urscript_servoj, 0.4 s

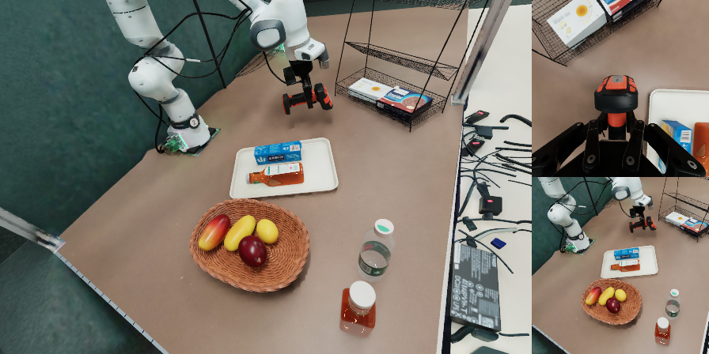R joints 12 6 12 -136 0 150 -3, 486 224 127, 9 8 -99, 48 -88 -2, 33. Camera 824 -544 635, -46 51 -73, 86 46 -21
servoj([0.2109, 0.0994, 0.2142, -2.3822, -0.0039, 2.6123, -0.0573])
rq_move(132)

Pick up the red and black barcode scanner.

servoj([0.2613, 0.2722, 0.1806, -2.3550, -0.1349, 2.7654, 0.0771])
rq_move(254)
